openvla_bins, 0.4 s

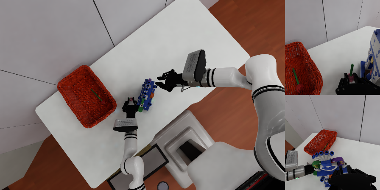R 71 -58 589, -71 -3 70, 32 -90 29, 18. L -62 26 761, -5 -80 60, 100 -5 1, 19. Camera 825, 0 -9 -100

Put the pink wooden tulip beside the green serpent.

128 128 128 128 128 128 72 104 141 78 128 128 128 46
